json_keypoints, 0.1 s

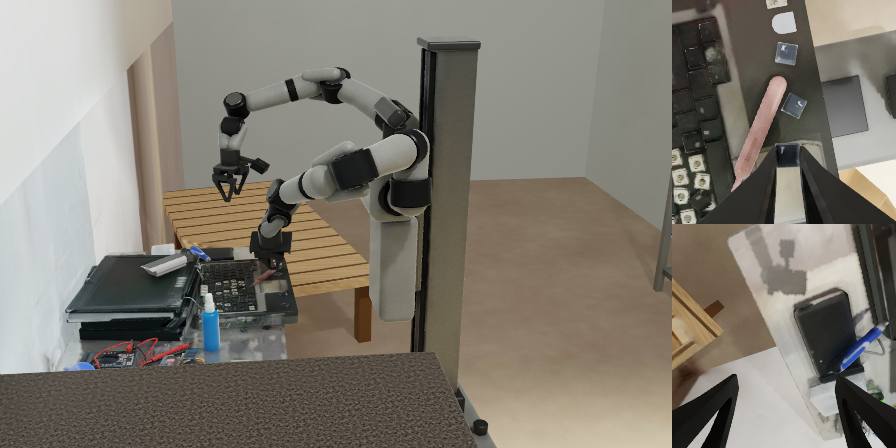R 428 -294 177, 0 0 -100, 42 91 0, 67. L 336 -11 75, -8 -43 -90, -98 18 0, 16. Base. Camera 458 1825 855, -14 -93 -34, -99 15 0
{"right": {"points": [427.7, -293.8, 297.4, 409.4, -333.7, 177.5, 445.8, -254.2, 177.4]}, "left": {"points": [345.3, 40.3, 182.6, 317.9, -7.6, 74.6, 353.5, -14.3, 74.6]}, "base": [0.0, 0.0, 0.000]}

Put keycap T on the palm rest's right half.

{"right": {"points": [427.8, -293.8, 297.4, 409.4, -334.0, 177.4, 446.2, -253.9, 177.3]}, "left": {"points": [342.1, 12.4, 182.6, 315.7, -36.0, 74.8, 347.1, -42.3, 74.7]}, "base": [0.0, 0.0, -0.001]}
